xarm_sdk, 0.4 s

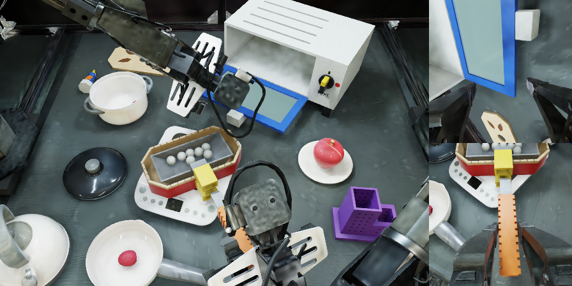R -203 -17 83, 74 35 -57, 42 -91 -1, 21. L 125 23 63, 49 -32 -81, -67 45 -59, 61. Camera -425 2 559, 63 2 -77, 1 -100 -2
right.set_servo_cartesian([-203.4, -17.3, 83.3, -178.7, -55.1, 23.7])
right.set_gripper_position(282)
left.set_servo_cartesian([124.7, 23.2, 62.6, -143.8, 0.4, -123.8])
left.set_gripper_position(820)

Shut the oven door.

right.set_servo_cartesian([-203.4, -17.2, 83.3, -178.7, -55.2, 23.6])
right.set_gripper_position(0)
left.set_servo_cartesian([125.9, 17.0, 67.6, -143.3, -0.2, -124.1])
left.set_gripper_position(833)
